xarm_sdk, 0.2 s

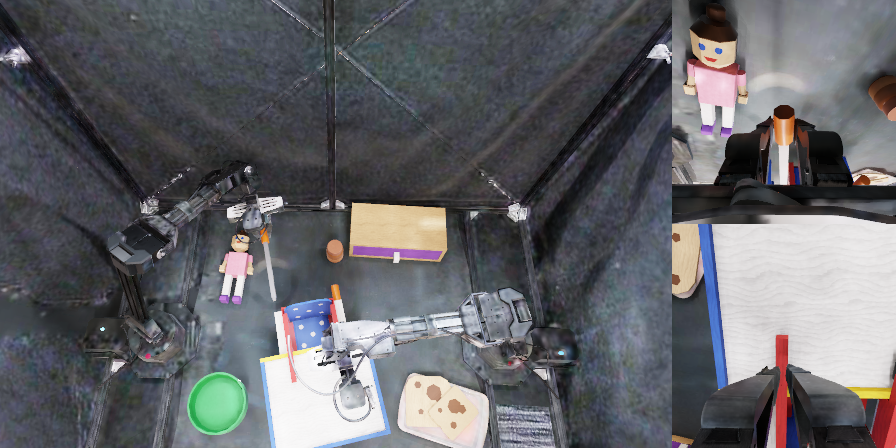R -74 -35 206, -6 -4 -100, -23 97 -3, 2. L 273 191 132, -42 -15 -89, 24 -97 5, 19. Camera -231 -23 1260, 43 1 -90, 2 -100 0
right.set_servo_cartesian([-74.2, -34.6, 205.6, -178.4, -3.7, -167.0])
right.set_gripper_position(29)
left.set_servo_cartesian([273.0, 191.1, 132.2, 177.0, 26.4, 12.4])
left.set_gripper_position(244)

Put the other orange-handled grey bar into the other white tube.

right.set_servo_cartesian([-74.2, -34.6, 205.5, -178.3, -3.7, -167.0])
right.set_gripper_position(31)
left.set_servo_cartesian([265.0, 182.6, 129.4, 179.3, 27.6, 13.3])
left.set_gripper_position(4)
